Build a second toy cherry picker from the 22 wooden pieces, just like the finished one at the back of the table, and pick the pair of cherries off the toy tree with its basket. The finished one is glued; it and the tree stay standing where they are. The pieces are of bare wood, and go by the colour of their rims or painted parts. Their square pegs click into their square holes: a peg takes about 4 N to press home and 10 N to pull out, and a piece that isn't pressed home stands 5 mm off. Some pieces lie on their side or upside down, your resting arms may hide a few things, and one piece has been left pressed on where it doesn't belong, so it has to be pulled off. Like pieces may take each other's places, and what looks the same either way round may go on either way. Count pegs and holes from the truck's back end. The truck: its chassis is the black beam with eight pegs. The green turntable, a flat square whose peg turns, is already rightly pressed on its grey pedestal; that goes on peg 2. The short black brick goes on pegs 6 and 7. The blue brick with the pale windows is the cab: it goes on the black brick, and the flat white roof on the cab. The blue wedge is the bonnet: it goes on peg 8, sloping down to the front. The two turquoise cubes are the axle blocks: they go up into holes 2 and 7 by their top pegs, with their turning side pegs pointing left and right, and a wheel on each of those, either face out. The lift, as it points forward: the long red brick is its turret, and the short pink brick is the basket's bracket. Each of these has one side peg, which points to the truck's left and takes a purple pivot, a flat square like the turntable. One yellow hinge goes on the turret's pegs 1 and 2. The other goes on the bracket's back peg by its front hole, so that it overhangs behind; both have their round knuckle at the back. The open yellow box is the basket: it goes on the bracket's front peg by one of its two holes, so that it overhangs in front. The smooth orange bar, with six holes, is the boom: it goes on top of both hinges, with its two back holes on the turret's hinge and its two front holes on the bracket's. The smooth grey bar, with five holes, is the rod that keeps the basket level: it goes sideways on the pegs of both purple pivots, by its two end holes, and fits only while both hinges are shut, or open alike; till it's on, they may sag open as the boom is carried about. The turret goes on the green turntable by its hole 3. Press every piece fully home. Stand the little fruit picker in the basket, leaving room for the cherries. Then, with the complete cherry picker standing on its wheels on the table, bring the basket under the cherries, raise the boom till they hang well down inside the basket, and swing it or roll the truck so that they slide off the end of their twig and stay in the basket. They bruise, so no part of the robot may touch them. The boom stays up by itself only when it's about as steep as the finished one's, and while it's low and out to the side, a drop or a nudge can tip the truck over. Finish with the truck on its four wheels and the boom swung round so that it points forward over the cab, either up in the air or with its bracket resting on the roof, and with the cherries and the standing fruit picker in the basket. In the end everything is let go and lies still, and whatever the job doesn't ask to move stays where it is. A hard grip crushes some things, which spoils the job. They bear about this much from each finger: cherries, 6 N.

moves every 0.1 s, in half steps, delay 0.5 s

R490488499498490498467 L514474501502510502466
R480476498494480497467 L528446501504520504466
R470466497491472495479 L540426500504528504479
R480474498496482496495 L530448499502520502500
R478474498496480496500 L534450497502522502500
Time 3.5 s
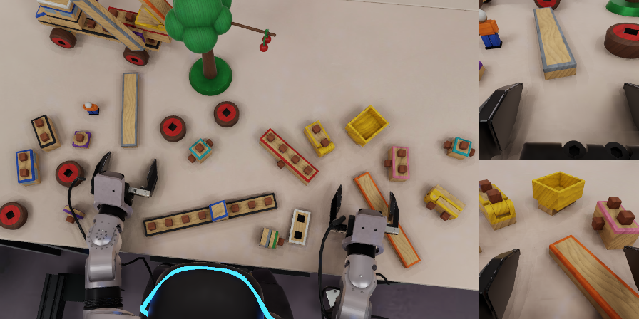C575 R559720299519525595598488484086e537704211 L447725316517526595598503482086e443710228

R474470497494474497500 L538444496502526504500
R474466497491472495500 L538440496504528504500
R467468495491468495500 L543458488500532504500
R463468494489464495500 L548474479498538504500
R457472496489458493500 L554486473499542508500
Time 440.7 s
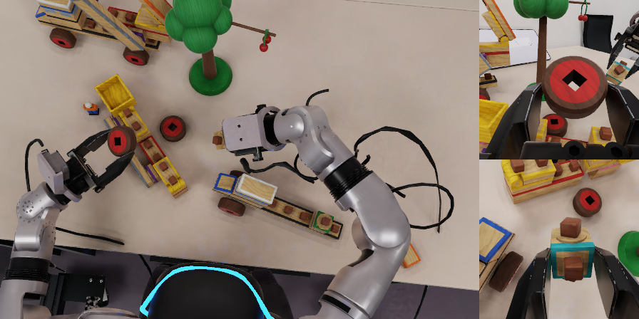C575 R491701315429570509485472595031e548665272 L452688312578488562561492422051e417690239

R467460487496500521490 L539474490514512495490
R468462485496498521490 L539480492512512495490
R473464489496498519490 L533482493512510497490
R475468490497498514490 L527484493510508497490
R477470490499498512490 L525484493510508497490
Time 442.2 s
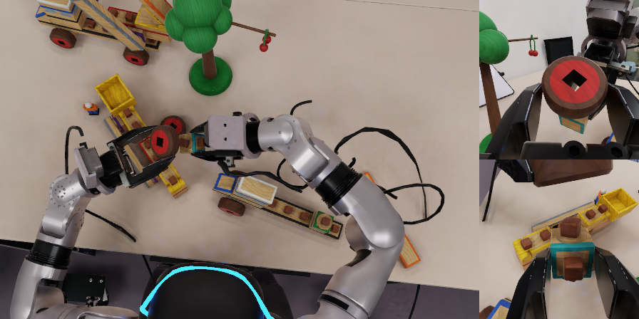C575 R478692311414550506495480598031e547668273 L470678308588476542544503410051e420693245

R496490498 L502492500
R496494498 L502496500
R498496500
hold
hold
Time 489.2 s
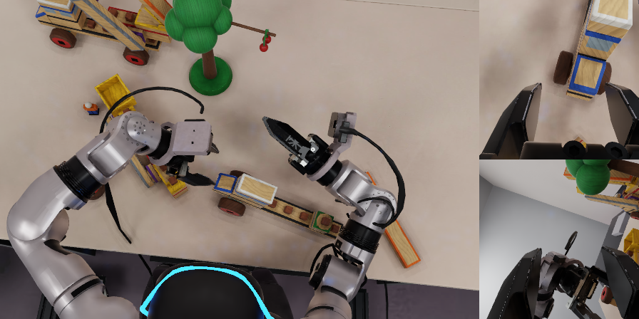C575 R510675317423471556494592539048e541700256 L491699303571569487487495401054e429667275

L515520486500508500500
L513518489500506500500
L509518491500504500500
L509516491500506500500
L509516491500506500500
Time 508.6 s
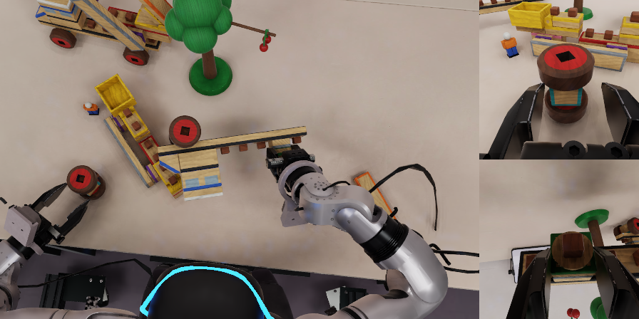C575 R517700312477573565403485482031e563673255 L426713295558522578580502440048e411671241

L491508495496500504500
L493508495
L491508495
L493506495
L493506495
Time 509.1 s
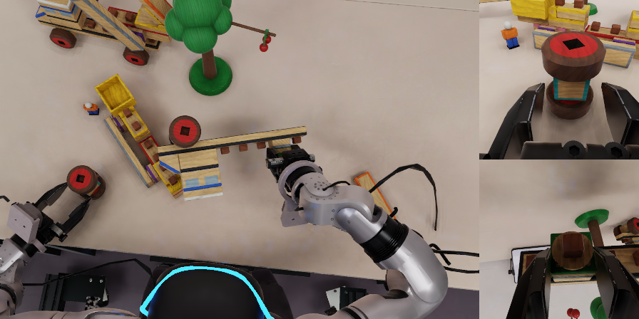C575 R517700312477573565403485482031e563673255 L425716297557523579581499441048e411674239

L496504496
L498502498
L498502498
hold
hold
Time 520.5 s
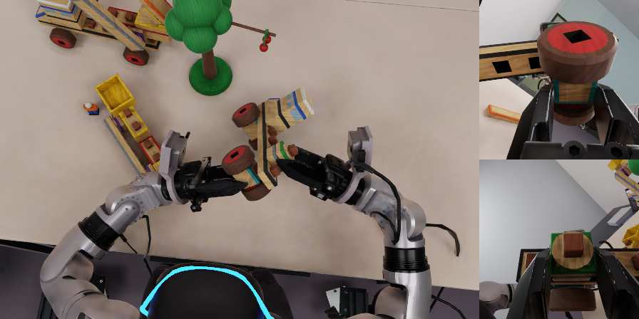C575 R513671301410471534505569572031e562688244 L502679295592462506480440423031e430696259

L499504510
L501508512
L503512510
L503510508
L501508506
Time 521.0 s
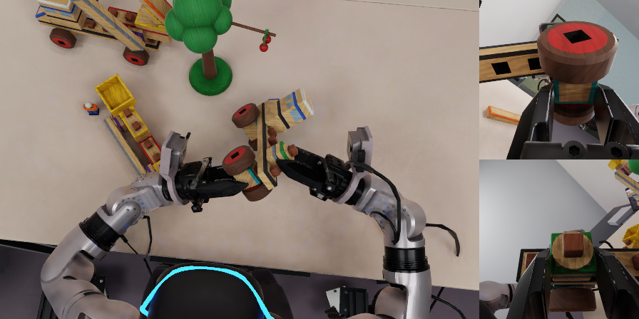C575 R513671301410471534505569572031e562688244 L502679295592462505480440423031e430696259

L502504504493492509490
L504502502485484516490
L504496500480480520490e485506473
L506494497478480520490e489506475
L504496498485486516490
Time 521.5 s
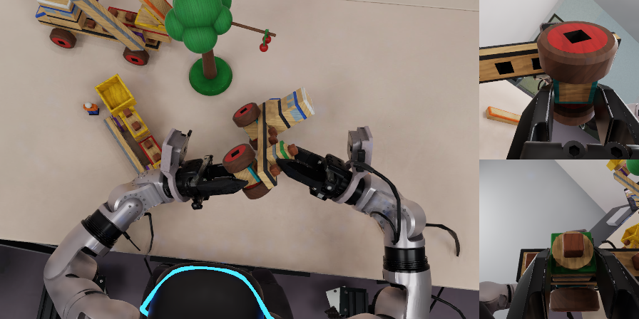C575 R513671301410472534506569572031e562688244 L502680296592461504478440423031e430697259

L502496498491492509490
L502496496496496504490
L502498496
hold
hold
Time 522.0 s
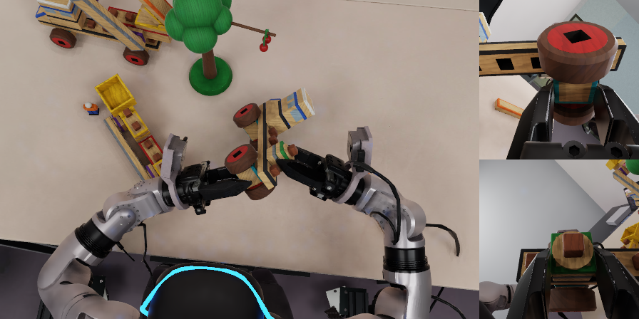C575 R513672301410472534506569572031e562688244 L503679295595473518494431428031e428697257

hold
hold
hold
hold
hold
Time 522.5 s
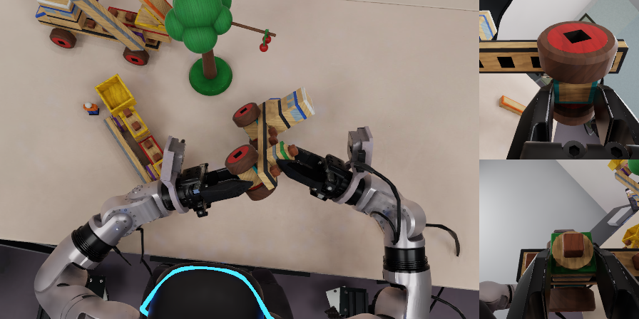C575 R513671301410471534505569572031e562688244 L503678295595475520497430428031e427696256

hold
R498502498500498498490 L504496500498502498490
R496504496 L506494501
R493508495498496498490 L508490501498502496490
R491510493498494498490 L508490501499502494490
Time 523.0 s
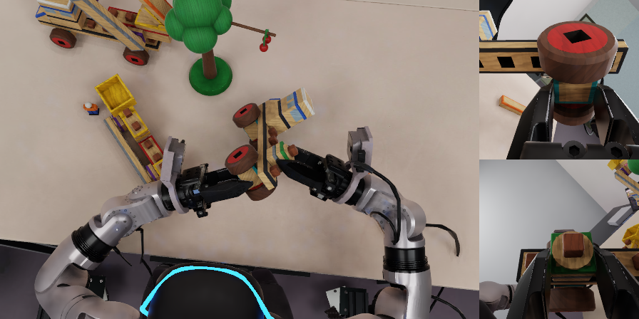C575 R513671301410471534505569572031e562688244 L503679295595475520497430429031e428697256

R491510495498494498490 L506492501
R491510495 L504492500
R491508493 L502492500
R491508493 L502492500
R491508493 L504492500e508508499
R491508493 L504492500e508508499
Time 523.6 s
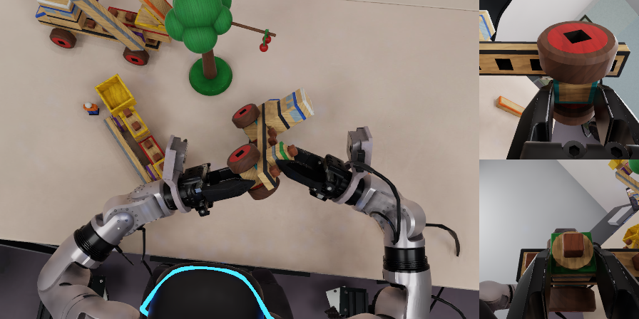C575 R513671301410471534505569572031e562688244 L504678295595475520496429430031e428697256

R491508493 L502492498
R491510493498496496490 L502494498
R491510493498496496490 L502494498
R498504498498498498490 L498500498502500500490
R506498503498500500490 L496506498500502504490
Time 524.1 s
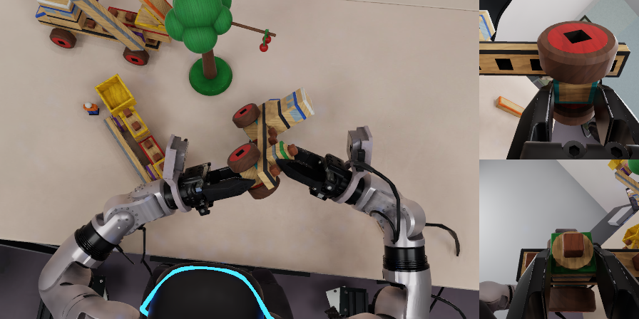C575 R513671301410471534505569572031e562688244 L504678296594474520496428430031e429697256

R506498501 L498504498
R506498503
R506496503 L498502500500500500518
R506496503 L498502500500500500518
R504496504 L498502502500500500516
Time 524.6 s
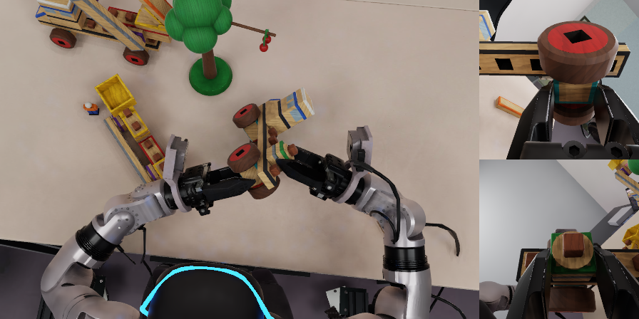C575 R513672301410472533505569572031e562688244 L504678296594474520496428431031e429698256

R504496504
R504496504
R504498504
hold
L490496503
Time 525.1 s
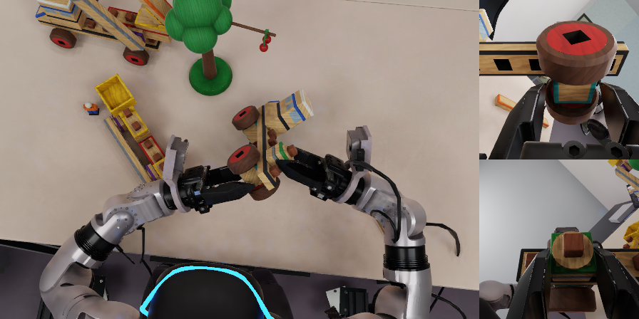C575 R513672301410472533504570571031e562688244 L504678295595475519495428430048e429698256

L481494506
L461486516
L448480521e483488494
Re492510505 L442480524e485488493
Re490512505 L444478522
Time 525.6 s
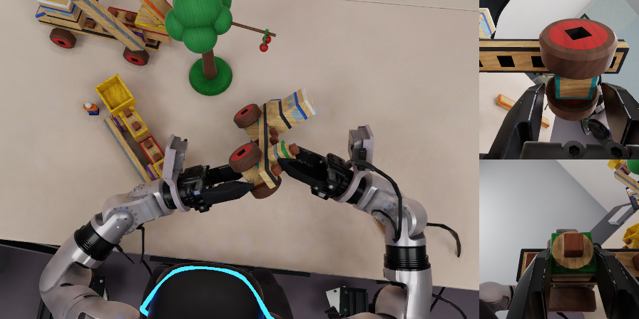C575 R514671301410471534504570571031e562688244 L504679295595475519496428430048e428697256

R504518498509494485490 L463486514
R510534497517490472490 L481492508
R514540495523486466490 L494496503
R514544495522486464490 L496498502e514518499
R516538494524486463490 L498498502e516520498
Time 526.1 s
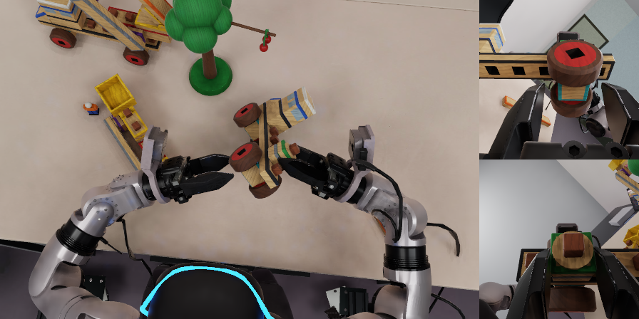C575 R514671301411470533503569572031e562687245 L494675299595476519496429430048e425695255

R514534495524486463490 L496502502
R516528496524486463490 L507508505515500509505
R516526496524486463490 L521510504529504511505
R516522496524486463490 L531512505540508516500
R516520496524486463490 L533516505540510518500
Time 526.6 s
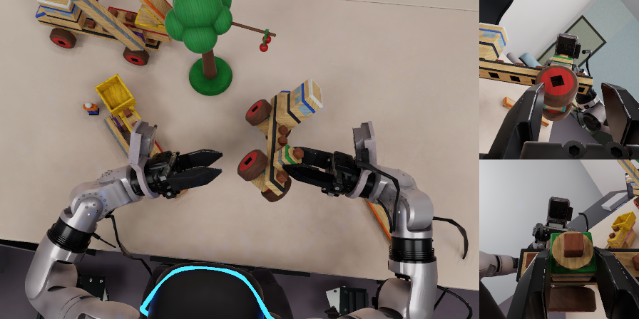C575 R516677300403487521510555583031e563684248 L492674300595474519494428431048e425694256

R518516498524486463490 L528520503540510518500
R518514500524486463490 L526522501540512518500
R518524500524488463490e506468503 L522524496538514518500
R518534500527488465490e508472497 L519526494536516520500
R518560498523490470490 L515526492532514519500
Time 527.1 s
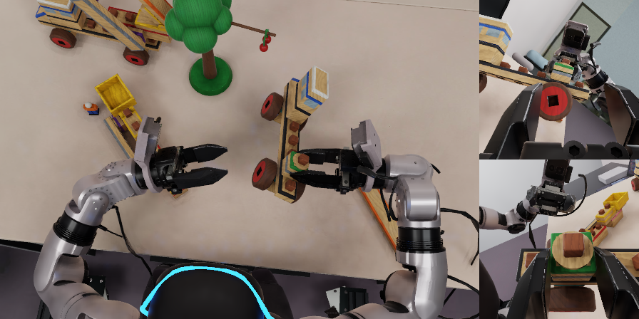C575 R520681298401510508511534593031e564678250 L495675301597480511497444417052e428694259

R510576501522490476490 L513522493530514517500
R512584503517494474490 L510518495525512514500
R511586505514496478490 L510516495523512514500
R511586507512498483490 L510516495523510514500
R509592507513498485490 L510516495523510514500
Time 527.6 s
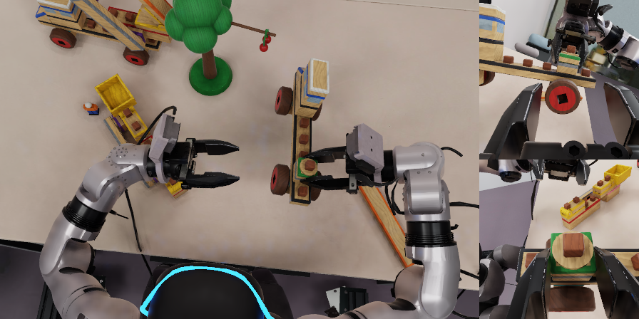C575 R523686297406534501505512599031e565673251 L499680300600493496494469405052e430692265

R507566507509500489490e496508502 L508510497515508509500
R505536506505502493490e500494504 L508512497519510512500
R503512506 L508514497528514515500
R495502507 L502514496532518521500
R497498510 L494512499533520525500
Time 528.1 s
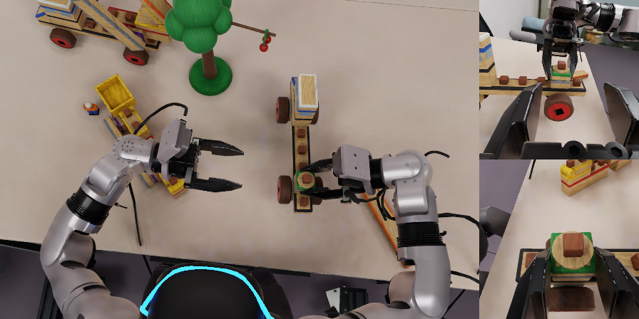C575 R525704296412547498499502600031e564677251 L501684298599505487488486402052e431689267

R497498510 L486508499529520527500
R497498508 L484506500527520527500
R499498506e502488504 L482504500527520527500
R498498504e502486504 L480504502527520527500
L480504502527520527500
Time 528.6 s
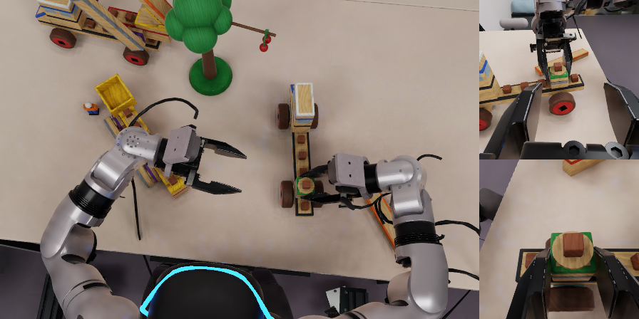C575 R526708295414550498498500600031e564677251 L500686297595522478477503403052e432686270

R500504500 L480504502527520527500
L478504504527522529500
L476504504527520529500e501456512
L471514509525520530500e499456508
L463526508521520532500
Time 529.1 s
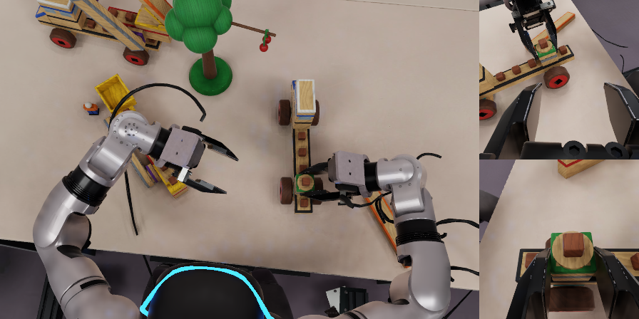C575 R526708296413549500500500600031e564676251 L495688296583547470459516410052e431678274

Re502486502 L459538510517520532500
Re502484504 L451544517520518536500
L448548519520518536500
R498502496 L446554520518518536500
L448554519518518536500
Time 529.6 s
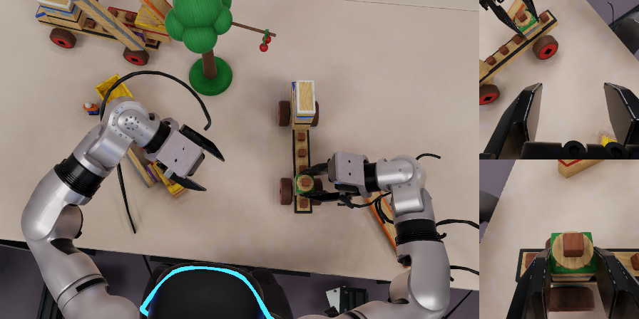C575 R526708296413549500500500600031e564676251 L488690296564570468439520423052e431670276

L452548519517516532500
L467534515513512525500
L479530512510508517500
L489526511509504511500
L495526511509504509500e507486505
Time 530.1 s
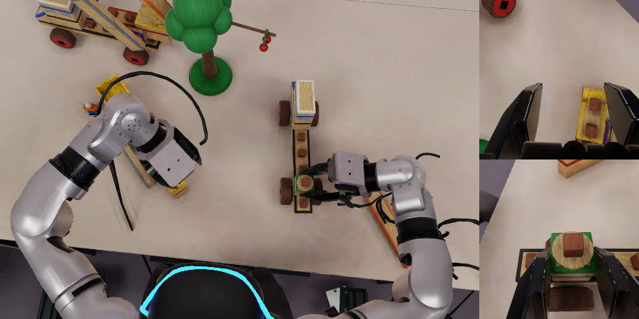C575 R526708296413550500500500600031e565674252 L476701299537589472424511436052e431664276

L499522508507502507500e509482505
L499520506505502506500
Re501488506 L502520504502502504500
Re501486506 L505514508506502503500
L503514510506502503500
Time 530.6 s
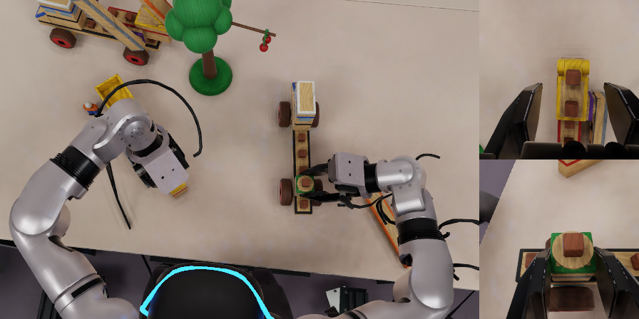C575 R526708296413550500500500600031e565674252 L469709300522595476419504442052e431663276

R500506498 L503514508506502503500e511488507
L505508510e511484507
L509504505
L511502505
L513496507
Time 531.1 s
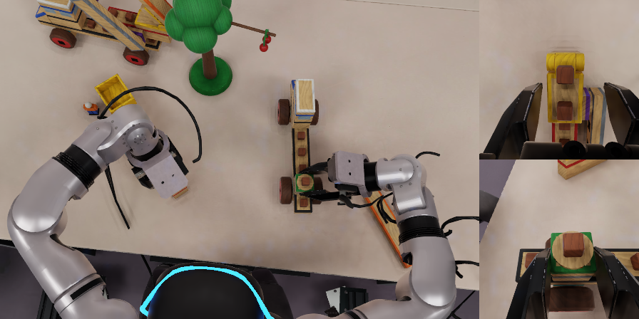C575 R526708296413550500499499600031e565672252 L467713300517596478417501444052e431662276

L513494509
L513494509
L509496509
L507496507
L505496506
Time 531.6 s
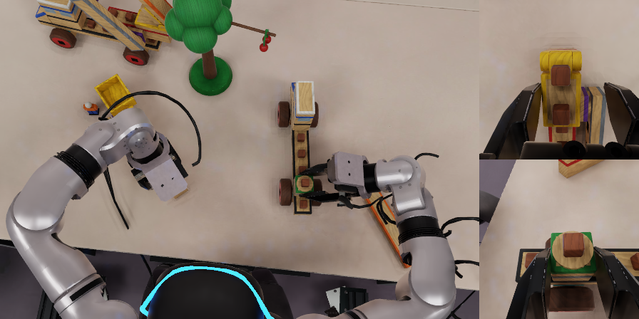C575 R526708296413549500500500600031e565672252 L466714300515596478416501445052e432660277

L504498502
hold
hold
hold
hold
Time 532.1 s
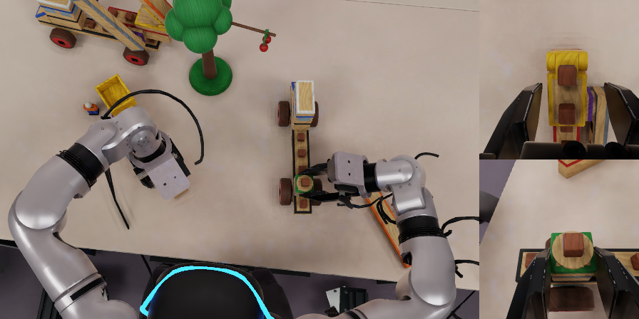C575 R526708296413550500500500600031e565672252 L467714301515597479417501445052e432660277

hold
R500502502504504500490
R500504502508506499490
R498508500508504501490
R496510498
R498512500
R500514500
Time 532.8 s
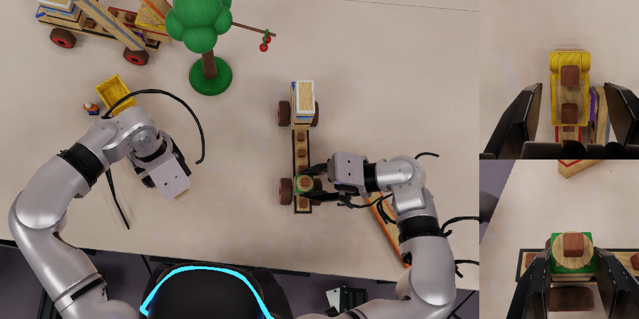C575 R526708297413550501501499600031e565672252 L468714301516597479417502445053e432660277

R502514498
R502514498
R502512498
R500510496
R502508496498500498514
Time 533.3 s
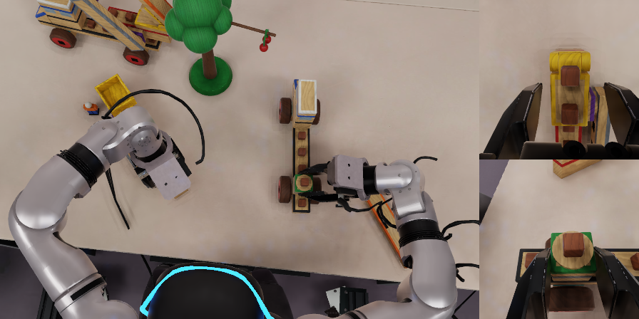C575 R526709297413548505503495600031e565673251 L468714301516597479417502445053e432660277

R500508496498500498511
R500508496498500498509
R501510494
R501510494
R501508494
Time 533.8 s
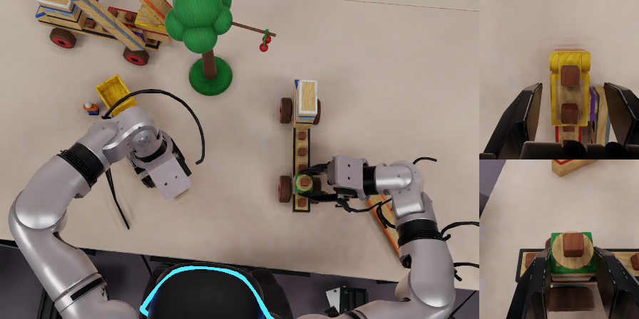C575 R526710297413548505503495600032e565673251 L468714301516597480417502445053e432660277

R504496496
R508482497
R514458499
R514438499
R510440499
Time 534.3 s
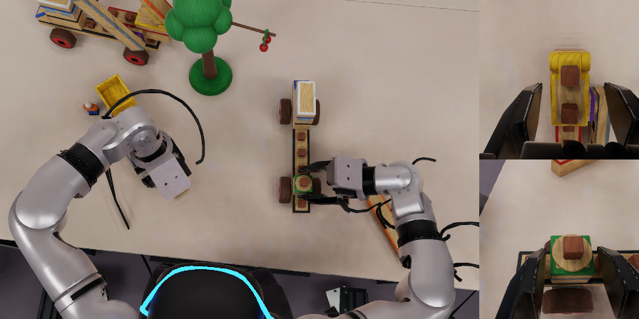C575 R525711297413549505503495600041e565673251 L468714301516597480417502445053e432660277

R504454500
R508470499498500498494
R514478501497500492494
R516486500497502490500
R514490499497502490500
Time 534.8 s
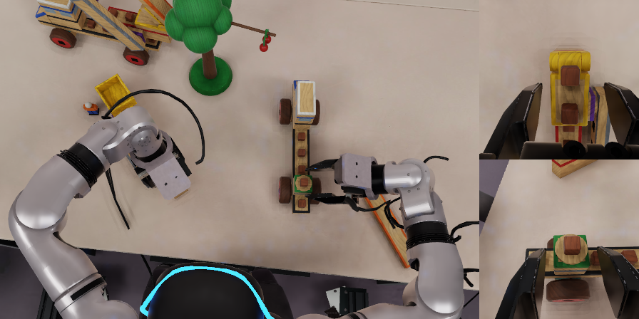C575 R529703296414551506504495600041e566669250 L468714301516597480417502445053e432660277

R516494498497502488500e500476500
R510496499497500492500e500480502
R506508497495502486500
R500514498492504483500
R500510498494502484500
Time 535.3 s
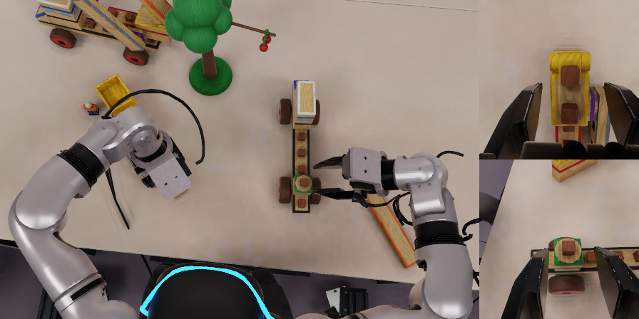C575 R531699297416554506505497600035e567665249 L468714301516597480417502445053e432660277

R502508498497502490500
R502504500
hold
hold
hold
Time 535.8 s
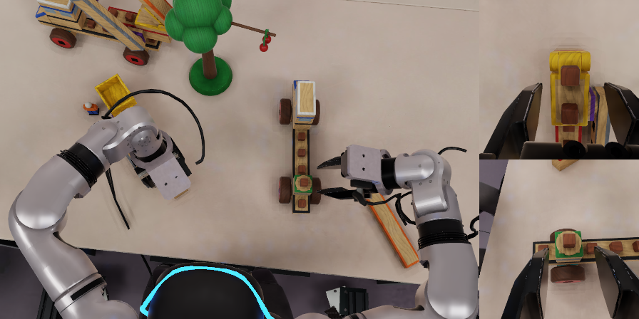C575 R532699296422563504505499600035e567661249 L468714301516597480417502445053e432660277

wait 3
R494506503498500498500
R488514505
R484520506
R484518502
R486516499
R488512499
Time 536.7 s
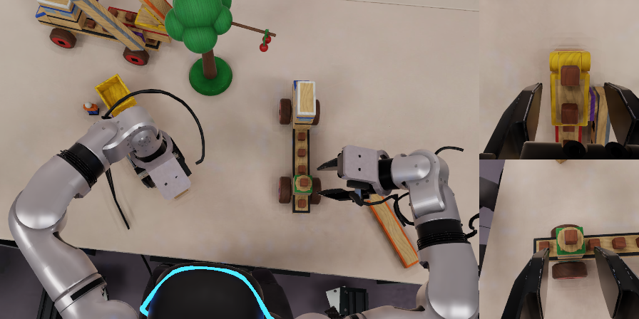C575 R532700296423564504506500600035e567661249 L468714301516597480417502445053e432660277

R488512499
R488512499
R490512499
R492510497
R494508497
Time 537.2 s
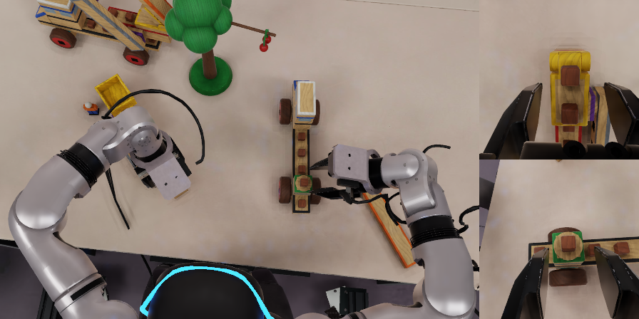C575 R529703297424565505506500600035e567662250 L468714301516597480417502445053e432660277

R496506496498500500464
R500504498498500500464
R500504498498500500478
R500504498498500500488
R498504496498498500488
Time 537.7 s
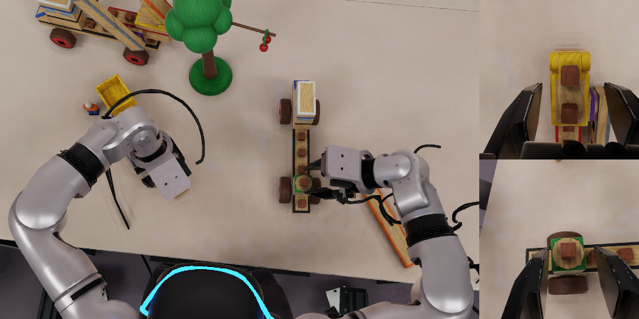C575 R527704297424565504506500600035e567663251 L468714301516597480417502445053e432660277

R500502498498498500488
R500502498
hold
hold
hold
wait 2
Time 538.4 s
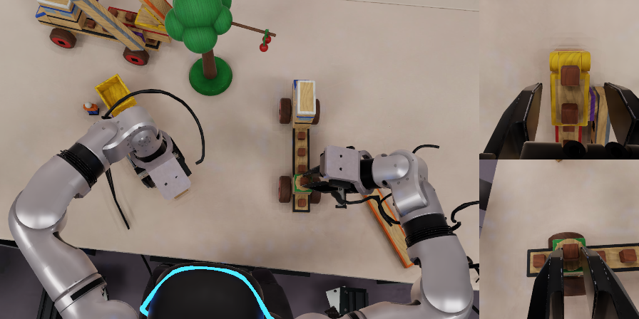C575 R527705297424564504505500600013e567663251 L468714301516597480417502445053e432660277

hold
R500502500498516498490 L502510498498498500500
R500502500498532500490 L506518497496498502500
R500502500498544500490 L505530493
R502504500498546500490 L503536492
R500504502498546500490 L499534492
R502504502498548500490 L501528492
R502504500496548500490 L499520494
R502504498496546500490 L499516494e506496503
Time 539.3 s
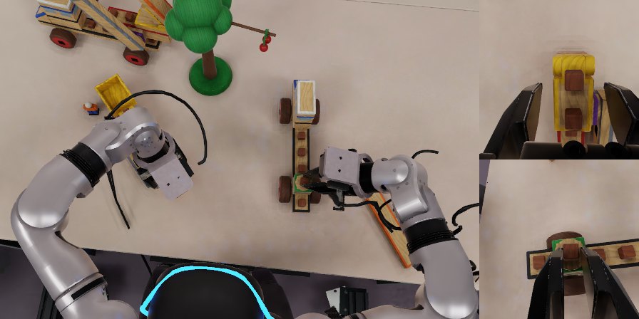C575 R527705297425565514518499598012e568661248 L469716300516596478417501445053e433661278

R502504498496546500490 L498510496498500500460e506492503
R502504498496546500490 L497506494496500500460
R502504496496546502490 L499504494496500500460
R502504496496546502490 L500504496496500500469
R504504496496546502490 L500504496498500500469
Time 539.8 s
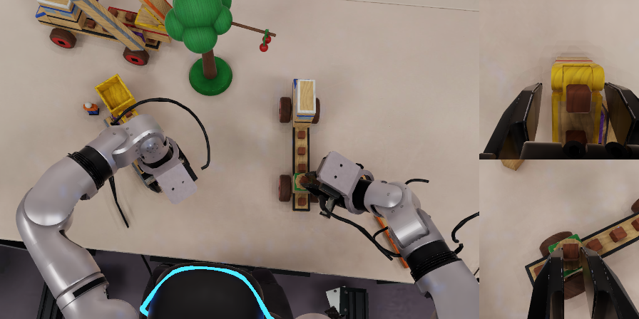C575 R527705298435565539550499586012e569656241 L469721300515597479417501444053e434663278

R504504496494546503490 L500504496498500500469
R502504496496532500490 L498504496
R502504496496516500490 L498504498
R502504496496504500522 L498504496
R502504496496502500522 L500502496
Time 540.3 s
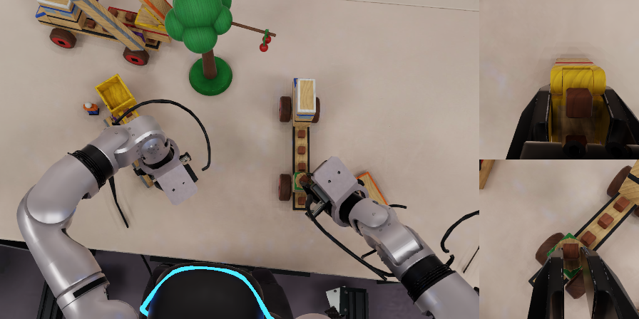C575 R527705299451565558576499565012e569653237 L469721300515597478417500444031e434662279

R502502498498502500517 L500502496
R502500498
hold
hold
hold
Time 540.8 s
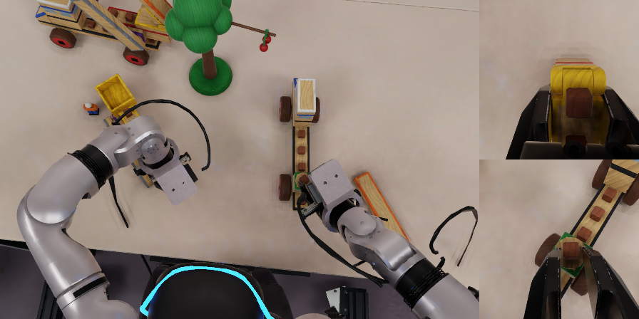C575 R527705299459566563584500555030e569653237 L469721300515596478417501444031e434662279

R502496498
R503492494
R507482487
R507476485
R503478490
